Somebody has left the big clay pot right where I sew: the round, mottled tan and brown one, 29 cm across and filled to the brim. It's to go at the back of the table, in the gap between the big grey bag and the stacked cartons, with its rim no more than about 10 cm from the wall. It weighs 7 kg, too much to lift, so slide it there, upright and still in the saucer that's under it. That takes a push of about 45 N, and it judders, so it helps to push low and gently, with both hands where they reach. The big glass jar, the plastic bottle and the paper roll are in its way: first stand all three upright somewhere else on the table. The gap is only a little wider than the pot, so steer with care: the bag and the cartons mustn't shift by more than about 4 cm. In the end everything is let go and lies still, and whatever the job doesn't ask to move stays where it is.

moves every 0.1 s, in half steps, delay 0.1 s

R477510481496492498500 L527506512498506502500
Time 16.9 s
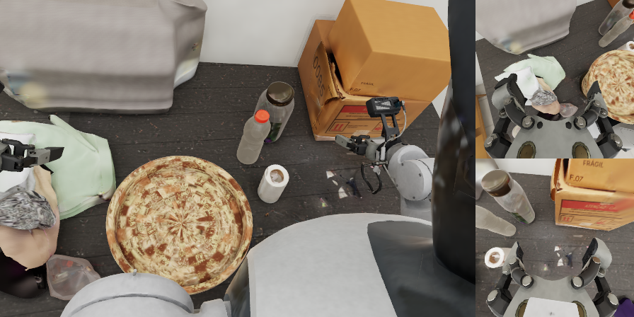C557 R598663376483557580598500521121e617660254 L425632333523562575596499471121e438635226

R454522459492484498500 L555512525498512502500
R431534440488478495500 L584516537498520504500e468468498
R424538429488476495500 L598520544496524504500e456454501
R418538425486474495500 L604530540492526506500
R418538425486472495500 L604528542494526506500
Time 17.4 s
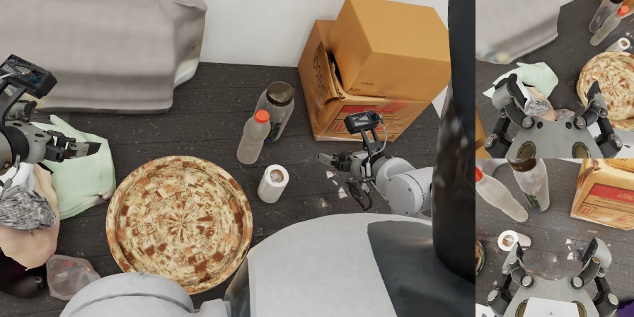C557 R584670365473564572593499536121e618660248 L442635341532564570591500459121e432630227

R416536427486472495492 L604524544496526504500
R418538425486472493492 L604524544496524504500e459462556
R416536425486472495490 L602528544496524506500e460462564
R418534423486474495494 L600530542496526506500
R451520453492484498500 L600528542496524504500
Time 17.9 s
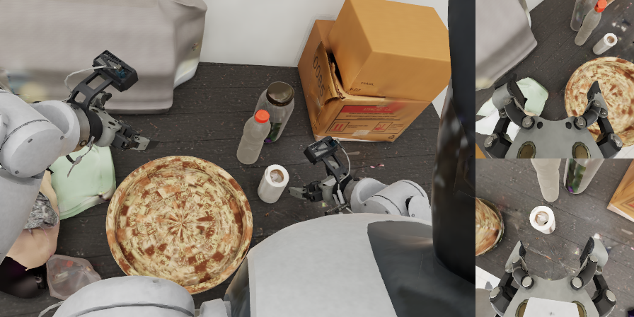C557 R563679346461573556582500557111e618658243 L468642353543568559580501441121e424624241

R481506483498494500500 L600526544496524504500
L601526546496524504495
Re512500505 L603526546496524504495
Re514498507 L603526546498524504494
L603528546498524502500
